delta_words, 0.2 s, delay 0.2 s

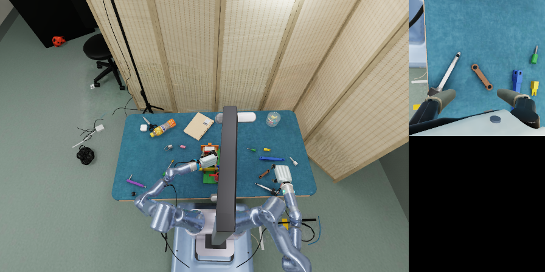R 398 1239 436, -27 93 24, 2 -25 97, 57, tips -5 58 135, -5 135 143, -12 86 85, -30 86 81, -49 91 78. L 17 1257 584, 1 52 86, 100 1 -2, 65, tips -8 55 136, -8 139 145, 5 86 85, 23 87 81, 41 93 78. Camera 1403, -1 87 49, 100 1 0

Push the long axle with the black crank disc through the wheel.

R right 23 down 47 near 38 tipnear 4 cw 12 tipleft 12 close 2r500500500l500500500 L right 0 tipaway 0 close 44t500500500i500499500m500500500
